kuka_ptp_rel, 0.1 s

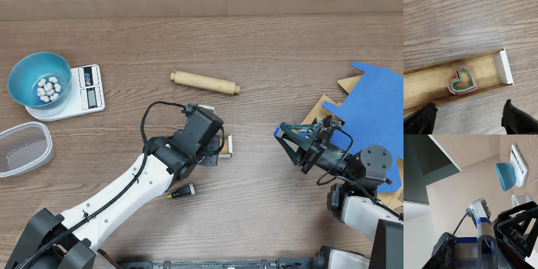R joints -11 81 14 67 -69 112, 292 -152 205, 55 83 2, -29 22 -93, 28. L joints -40 90 58 -29 -6 -27, 300 22 116, 44 -23 -87, -23 -96 14, 48. Camera 26 22 900, 36 0 -93, -2 -100 -1

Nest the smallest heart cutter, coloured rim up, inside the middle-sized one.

R: GRIP(22.7)
L: PTP_REL {A1 1.21, A2 -2.48, A3 -2.80, A4 2.94, A5 3.08, A6 2.49}
L: GRIP(53.2)
